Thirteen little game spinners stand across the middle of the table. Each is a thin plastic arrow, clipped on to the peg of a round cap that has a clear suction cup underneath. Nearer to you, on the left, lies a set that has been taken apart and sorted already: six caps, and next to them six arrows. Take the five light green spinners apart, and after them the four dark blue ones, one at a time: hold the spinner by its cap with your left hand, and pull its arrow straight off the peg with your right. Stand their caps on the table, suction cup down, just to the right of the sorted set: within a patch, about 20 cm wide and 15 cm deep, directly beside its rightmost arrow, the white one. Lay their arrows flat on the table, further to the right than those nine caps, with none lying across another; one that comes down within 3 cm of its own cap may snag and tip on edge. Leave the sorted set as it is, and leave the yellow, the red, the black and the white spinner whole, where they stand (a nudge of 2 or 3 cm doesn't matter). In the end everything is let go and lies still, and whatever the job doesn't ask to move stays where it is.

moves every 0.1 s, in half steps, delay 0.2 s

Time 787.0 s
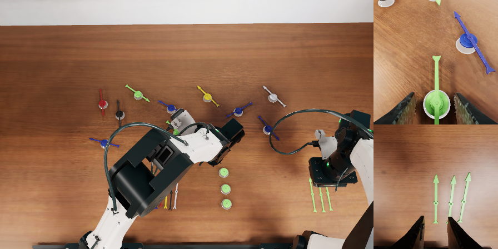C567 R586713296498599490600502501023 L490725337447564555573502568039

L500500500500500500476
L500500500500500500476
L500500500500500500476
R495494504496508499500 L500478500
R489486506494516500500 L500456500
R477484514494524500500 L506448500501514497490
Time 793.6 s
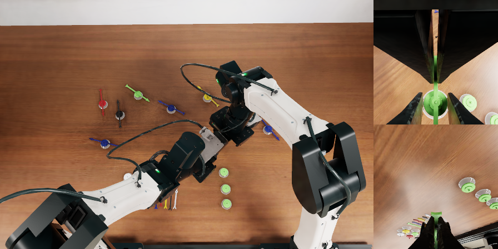C567 R520707320473593477565500424003 L517708316557566549565500424024

R499498504
R499492503
R499486503
R499482503
R497480503 L497506499
R496482501 L497508497
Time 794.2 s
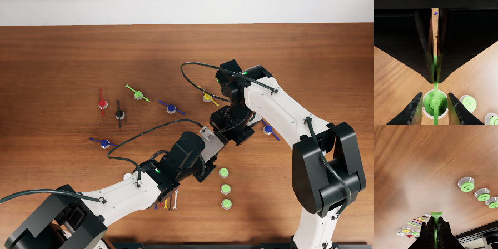C567 R521705320474594477565499424003 L517707316558565549565500424024

R496482501 L497510497
R496482501 L497510497
R499488498 L497510497
R500492500 L497510497
R499494498 L497508497
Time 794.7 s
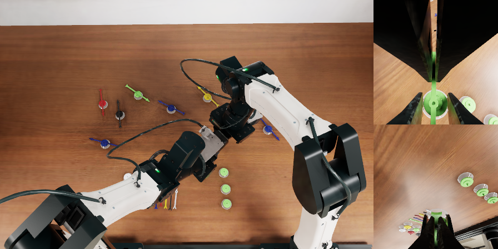C567 R520702321474594477565499424003 L517707316558565549565499424024

R499496498 L497508497
R500496500 L497508497
R500496500 L497508497
R500496500 L497508497
L497506497
L497506499
L497504499
hold
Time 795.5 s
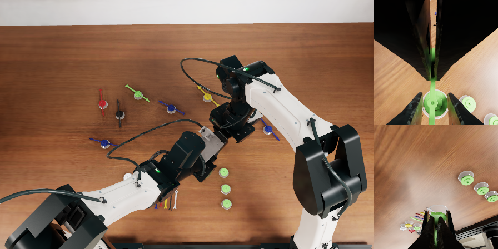C567 R520702321473593477564500424003 L517708316557566549565499424024

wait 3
R506500500 L499498498
R511500500 L497500497
R520498510 L494498496
R530500519 L492496494
R544500535 L487490488
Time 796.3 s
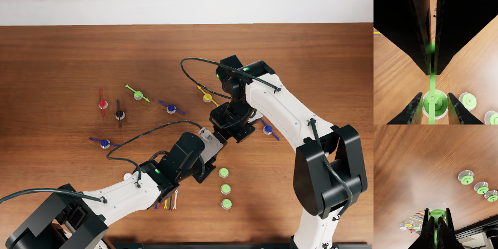C567 R520701320473593476565499424003 L516709315557567548565499424024

R555502547 L479486484
R571518526499484498498 L485482486505502496490
R584536504499470496498 L492484490505504496490
R573542489495468493498 L498488494505504496490
R574548470495466491498 L502488495505506496490
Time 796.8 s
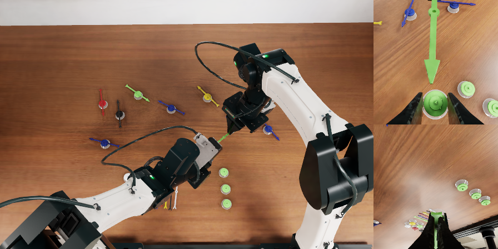C567 R530697327471593480566504425003 L513711312556568548565499424024

R580550455493464492498 L506486494505508496490
R585546451494464494498 L507486491505508496490
R586536455501462496498 L511488488504510494490
R587532452502460495498 L512490485504510494490
R581534453502462495498 L512492485504510494490
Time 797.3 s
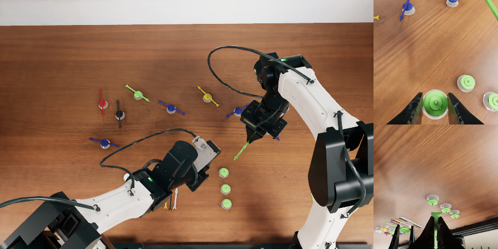C567 R543703320477593472579501439003 L512712311556568547564500423024

R583536454502460495498 L516496484502510495490
R584538449501460496498 L519500481503512497490
R580538451499460496498 L518504479503512497490
R581538448499460496498 L516512479501512497490
R583540446501458496498 L514518478500512500490
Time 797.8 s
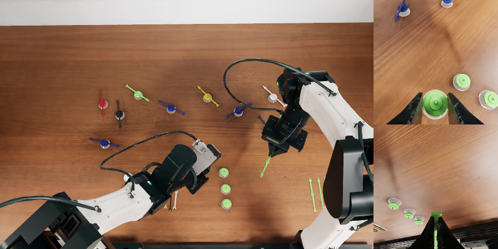C567 R557707312483594470590502456003 L513712309559566546562500421024

R578538445498460494498 L514516480498512501490
R578540443498458494498 L512516481500512500490
R576544444498458494498 L514514485499512498490
R570542446496460495498 L511514483500512500490
R559542452494458496498 L512514485500510500490
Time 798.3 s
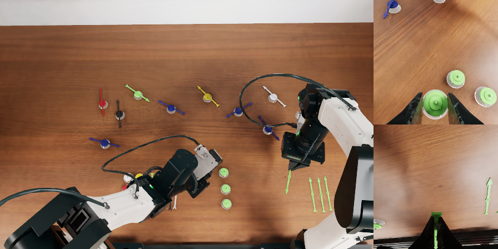C567 R571713304490595470597503476003 L514716307561566544559500419024

R547542458495460498498 L511512488499510498490
R539540459495462498498 L509512488499508498490
R530532464493472498498 L509508488499506498490
R522530471493482498498 L507512491
R515530478495490498498 L508516493
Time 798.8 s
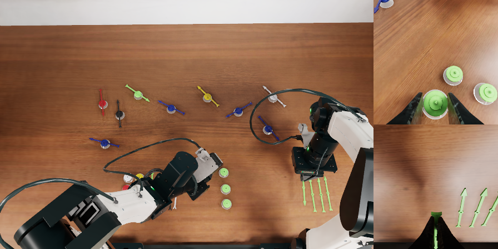C567 R578718299496595470600503496003 L515719306562566543557500418024

R510532475492494496498 L506520492
R508534474490496497498 L506520492
R508534474489496498498 L507518491
R507536472489498498498 L507518491
R506538468487498498498 L506516492
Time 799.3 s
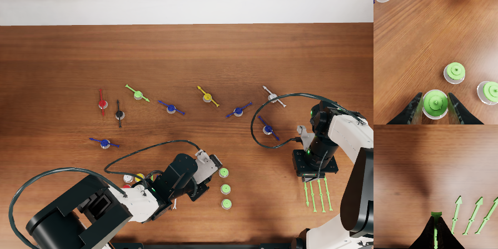C567 R579721300498596473600502500003 L515722306562566543557500418024

R506534468487498498498 L506508494
R506528468487498498498 L506502494
R505524471487498498498 L508498493
R506524470487498498498 L508498493
R505524471487498498498 L509498495
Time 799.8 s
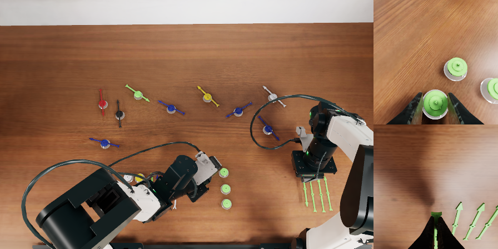C567 R580722300498596472600502500003 L515725305562566542557499418024

R505524471487498498498 L507498495
R505518477491498499498 L507498495
R505510485 L505500496
R504504494 L503500497
R501502497
hold
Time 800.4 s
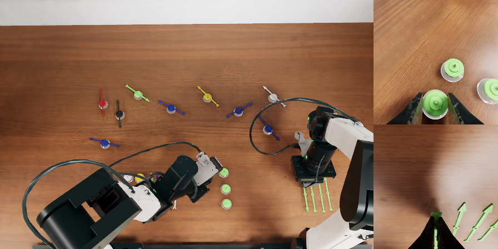C567 R580725296499595467600501501003 L516724305563566541556499417024

hold
R500500500500500500522 L500500500500500500514
R500500500500500500522 L500500500500500500511
R500500500500500500514 L500500500500500500509
hold
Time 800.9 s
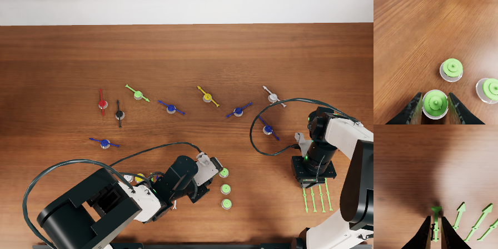C567 R580725296499595467600501501023 L516724305563566541555499417035

hold
hold
R499480498 L497476497
R500460500 L492452494
R501460504 L489438510504484499500
R503466520508500499500 L490434531509468495500
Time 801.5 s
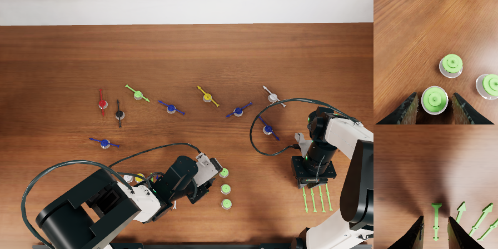C567 R580724294499593464600502501023 L514724303561569539555498417035

R505472526512500498500 L476454551505454496500
R504474522510500499500 L461460571503442497500
R504474522510500499500 L456458585505438496500
R504474522510500499500 L452454593506436494500
R504474522510500499500 L447454597508434493500
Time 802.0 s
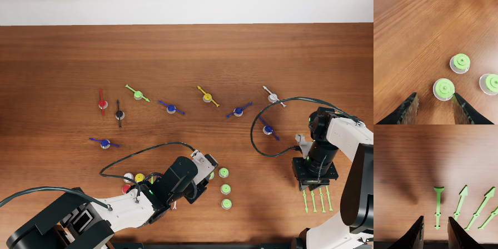C567 R580722294499593464600502501023 L509720306551571549570500428035

R504472522510502499500 L442456595509434495500
R504472522510500499500 L441460593507434495500
R504472522510500499500 L440464593507434495500
R504472522510500499500 L437470592505434496500
R504472524510500499500 L433476587504434499500
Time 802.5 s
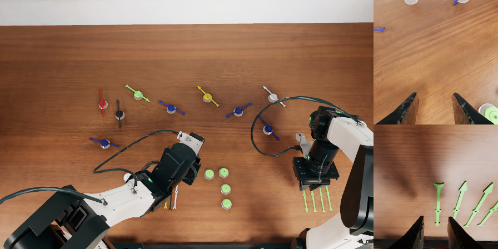C567 R580721294498593464600502501023 L500716321531570564590501456035

R504472524510500499500 L432476585506434498500
R504472522510500499500 L433474587508434497500
R504472522510502499500 L432474585508434497500
R504470522510502499500 L430474584508434497500
R504470522510502499500 L429474582508434497500
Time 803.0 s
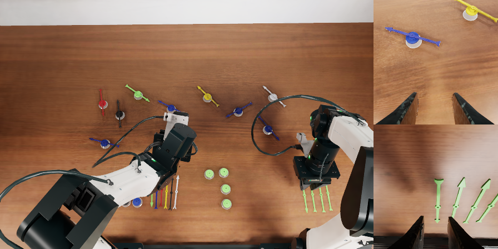C567 R580720294498593463600502501023 L490716333508572569599502486035

R504470522510500499500 L429474582509434497500
R504472522510500499500 L429474582509434497500
R504472522510500499500 L429476580510434499500
R503472520510500499500 L428476578510434499500
R503472520510500499500 L428476578512434498500
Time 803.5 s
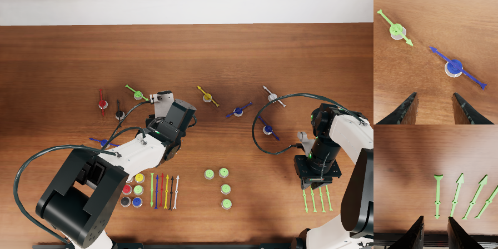C567 R580718294498593463600502501023 L479715347481574565597503524035

R503472520510502499500 L428474578515434499500
R504472522510500499500 L427474576515434499500
R504470522512500498500 L430476571513434500500
R503472520512500498500 L433478568515438501500
R503474520510500499500 L448478552517452500500
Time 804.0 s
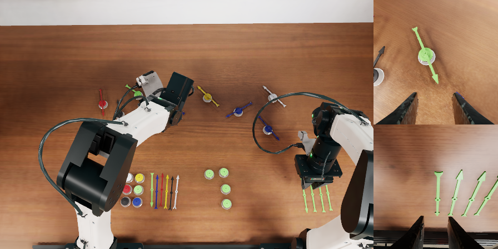C567 R580717294498593463600502501023 L468716360459575552582506556035

R503474520510500499500 L454480544518454502500
R503474520510500499500 L456480539514454504500
R502474518510500499500 L457482541514456504500
R503476520510500499500 L461490528516466503500
R503476520510500499500 L469494519516476503500
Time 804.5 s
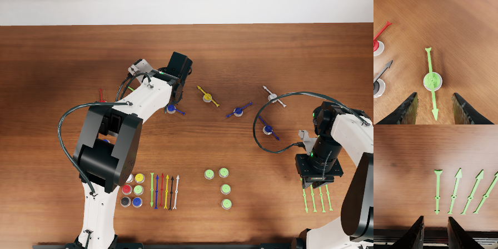C567 R580715294499593464600502501023 L462716367447575541566505575035

R503478520510500499500 L474498509512484504500
R502478518508500499500 L475502509508488506500
R502484516508502499500 L475506507507488508500
R501492508 L475512500505490509500
R499496503 L475508500505490509500
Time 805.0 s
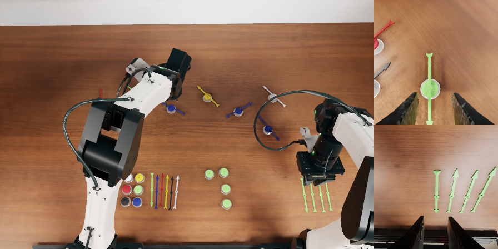C567 R580713296499594467600501501023 L462717369446574540561502579035

L474502499505490509500
L474500499503490509500
L474500499503490508500
L474500499503492508500
L474500499503492508500
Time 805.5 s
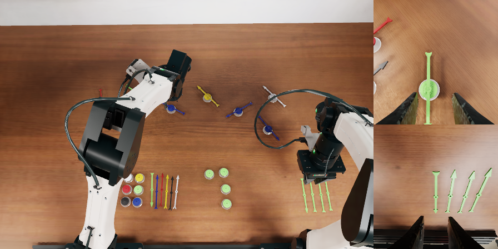C567 R580713297499595468600501501023 L461719369446574541561501579035

L476500498503492508500
L483500500502494506500
L491500499
hold
hold
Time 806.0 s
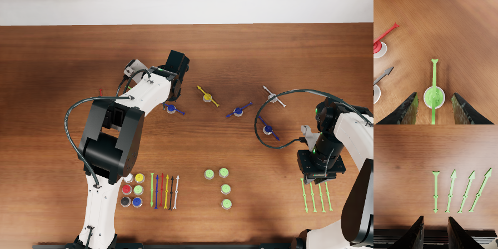C567 R580713297499595468600501501023 L458719369442571540558502582035

hold
hold
L498510501500502500505
L498520501500502500505
L498524501
L498520501
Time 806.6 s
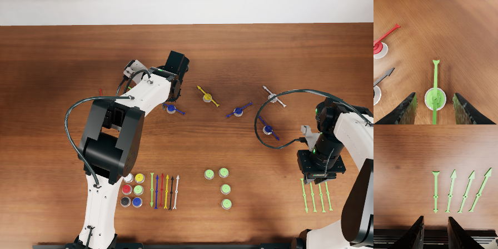C567 R580713297499595468600501501023 L458720369442571540557501582039

L498518501
L499516503498504501500
L499518504
L499516503498506501500
L501514502498506501500
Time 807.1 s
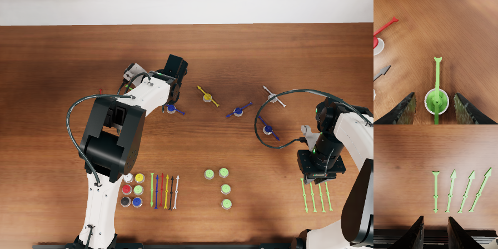C567 R580713297499595468600501501023 L457723369442571540557501582039

L501508502496506501500
L503504503496506499500
L503504503
L505504502
L505502502
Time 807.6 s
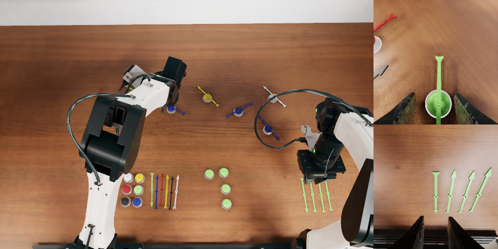C567 R580713297499595468600501501023 L457725369442571540558501582039

L505502502
L505502502
L505502502
L505502502
L503502501
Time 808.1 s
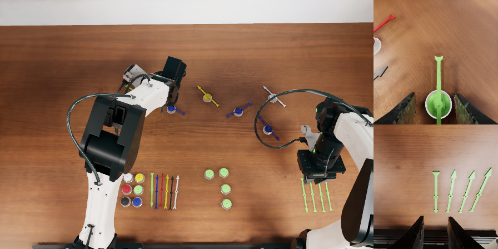C567 R580713297499595468600501501023 L457725369442571540559502581039

hold
hold
hold
hold
L501500502503498501460
L503500503503498501460
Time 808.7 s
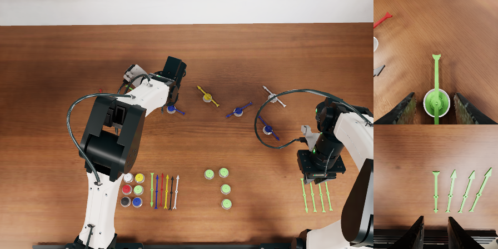C567 R580713297499595468600501501023 L457725369443572541560502580039

L501500504500498500477
L501496504502498499477
L504496505502498499477
L503496503
R497494503498508501500 L501474504
R493486505496516499500 L502450506
R483484512496522499500 L515444499506514498490
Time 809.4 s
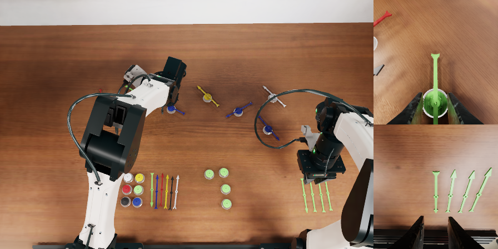C567 R580712296499594467600501500023 L457726369443572540560503580024

R474488516494526500500 L527436497509530497490
R460494520494528500500 L543434477508544497490
R450498522490528501500 L554436462502552499490
R439500526490528501500 L569448450501558502490
R434502530490530501500 L576458446499560503490
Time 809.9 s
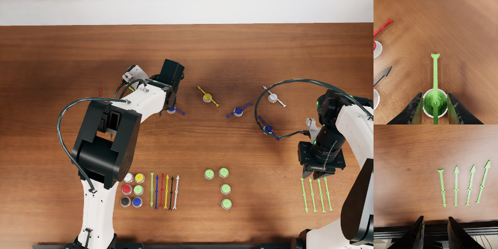C567 R576707300494594467599501484023 L460720366450571549570501571024

R430504531490530501500 L575464442497560503490
R430504529488530502500 L575466442498558501490
R429506527489530504500 L576466444500558500490
R429506527489532504500 L575468442500558500490
R429508527488532502500 L577470441500558500490
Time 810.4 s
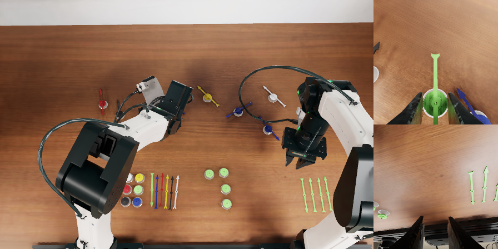C567 R565705308487593466595501467023 L473718354469572563590501543024

R428508525486530503500 L577472441502558499490
R426510526486530503500 L579474441502558499490
R426510524486530503500 L576476437502558499490
R426510524486530503500 L577476437502560499490
R427510521486530503500 L577476437501560497490
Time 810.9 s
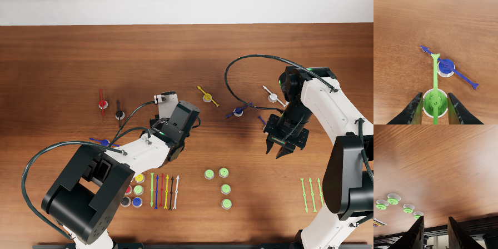C567 R552704315479592467587502450023 L486717343492573568600502510024

R427512521486530503500 L577476437503560497490
R426514520486530503500 L579476436503560497490
R426514520487530505500 L579478434503560497490
R428516519489530504500 L579478434503560497490
R432516518489530504500 L573478436503558497490
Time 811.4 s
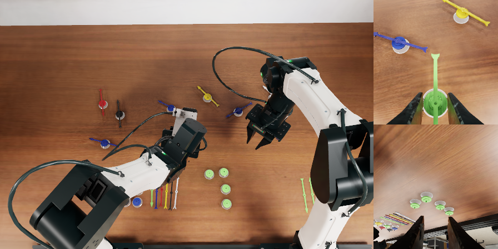C567 R540703320471590468576502435023 L500716331516573566597502475024

R436518516489528504500 L569478438502558495490
R440518510490520501500 L563478444504560494490
R445518507492512501500 L558478448504560494490
R451520500492506501500 L550476450504562494490
R459520498494502500500 L549476453504564494490
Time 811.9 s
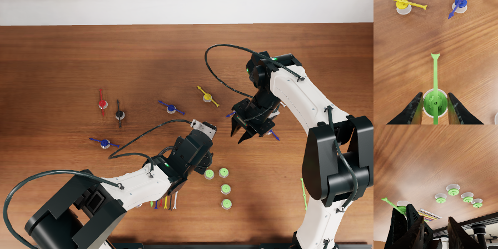C567 R530703324464589471565502424023 L510716322536574557584501446024

R463524490493500498500 L536466464504548494490
R466524487 L527460474504532494490
R469524483 L518454485506520492490
R473524482 L517452494507512491490
R476524479493498498500 L516450497507510491490
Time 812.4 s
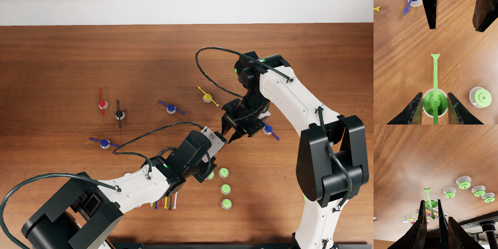C567 R524703324463588471564502423023 L515716316547576545569500427024

R479526476493498498500 L515450499507508491490
R477526472493498498500 L516446503507506489490
R484524472493498498500 L518446504507506489490
R487520475493498498500 L519450506509506488490
R491518480 L519454506509506488490
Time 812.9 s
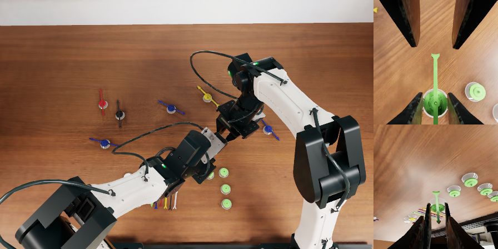C567 R521704323463588471563501423023 L514714315548576544568500426024

R491516482 L517456505509506488490
R491516482 L517456505509506488490
R491516482 L517456505509506488490
R493512486 L515464505507504491490
R497508491 L510478505504504494490
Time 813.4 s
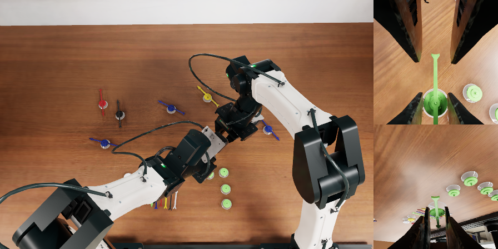C567 R520705321463588470563500423023 L515711315550574545567500425024

R499506496 L505490502
L503496501
hold
hold
hold
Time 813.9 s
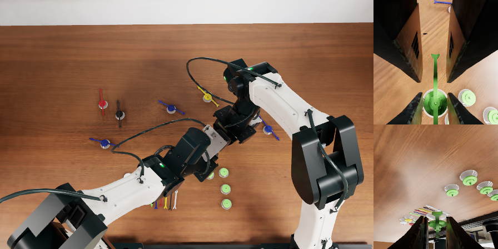C567 R520706320464588469564499423023 L517709316553572545565499424024

R500502500500498500476
R502502499500500500476
R502502499500500500494
hold
hold
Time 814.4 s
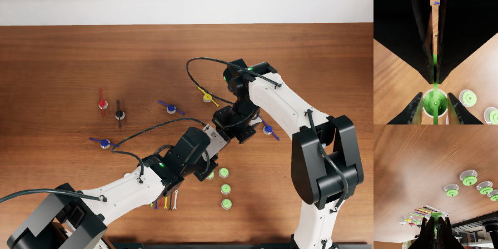C567 R520706320464588469564499423003 L516709316553572545565500424024

hold
R500496500
R500490500
R500484500
R499478503
R499476504
R499472504
R498466505
R496468508
R494468508
R494470506 L496502501
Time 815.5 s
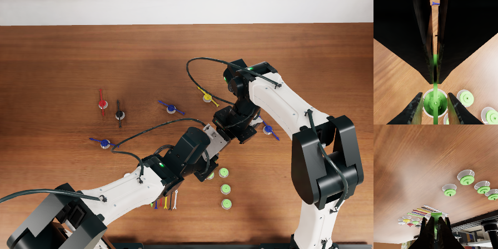C567 R521706319465588468564498424003 L517708316554572544564498423024

R494472506 L496502501
R494472506 L496502501
R494472506 L496502501
R494474506 L496504501
R493480505 L496508499
R493484505 L496508499
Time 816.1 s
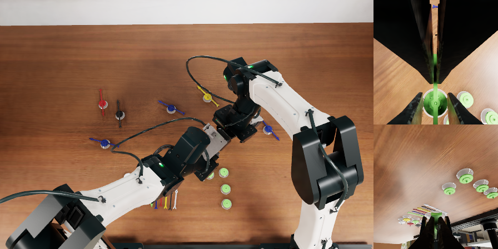C567 R521704320466588468564498424003 L517707316554571545565499424024

R498494505 L499508496
R503504503 L501508496
R505506502 L502508493
R505508502 L502508493
R504506501 L501508496
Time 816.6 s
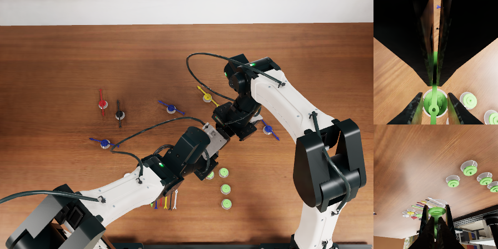C567 R519701320462587470563501423003 L517708317553571546566500425024

R504506501 L501506496
R505506502 L501508496
R504506501 L501506496
R503506501 L501504496
R503506501 L501502496
R502504499
R500504500
hold
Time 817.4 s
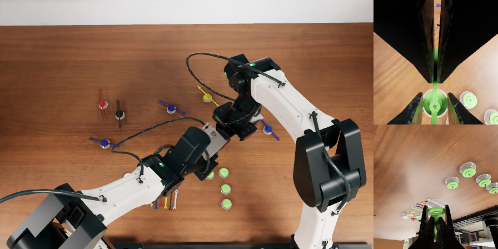C567 R520701320463588470564500423003 L517708316553572546566500425024

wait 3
R504504501 L497502499
R509504501 L495502498
R519502512 L491502493
R529500522 L490502489
R544500535 L481502481
